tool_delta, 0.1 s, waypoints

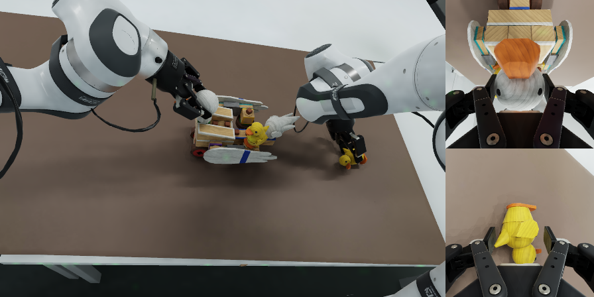R 507 682 445, 58 71 -41, 14 -57 -81, 66. L 49 527 449, 71 70 4, -6 0 100, 63. Camera 714, 14 84 53, 99 -16 0

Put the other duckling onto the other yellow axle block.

R503499500499500500501 L509503506500501499460
